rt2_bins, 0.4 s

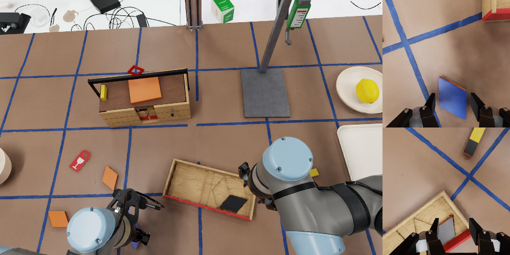R 299 -159 79, -1 0 -100, -80 -60 1, 52. L 201 195 16, 0 0 -100, -32 -95 0, 59. Camera 177 -12 798, 42 4 -91, -2 -100 -5

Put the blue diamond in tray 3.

0 134 110 129 128 128 118 107 128 128 128 128 128 128 238
